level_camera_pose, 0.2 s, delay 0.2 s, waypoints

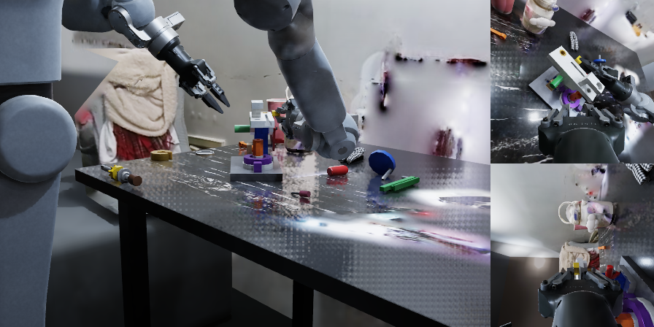R 80 166 1316, -31 0 95, 2 100 0, 12. L -51 142 1258, 69 72 -6, 51 -54 -67, 31. Camera 304, 0 22 98, 100 0 0
R520542579469500595502600500012 L487535565569572494551446433031

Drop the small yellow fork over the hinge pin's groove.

R520543579469500595501600501000 L487535565569572494551445434031
